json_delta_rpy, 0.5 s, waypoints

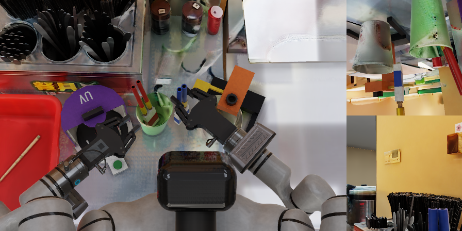R 297 18 308, 68 73 -3, 73 -68 0, 27. L 249 132 257, 68 -70 -21, 73 68 8, 25. Camera -62 38 1220, 33 0 -95, -1 -100 0

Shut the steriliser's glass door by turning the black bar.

{"right": {"position": {"x": 19.9, "y": 46.9, "z": 6.2}, "rotation": {"roll": 1.3, "pitch": -0.8, "yaw": 3.8}, "grip": 0.37}, "left": {"position": {"x": 23.1, "y": 78.8, "z": 11.7}, "rotation": {"roll": 22.4, "pitch": 19.2, "yaw": -2.1}, "grip": 0.40}}
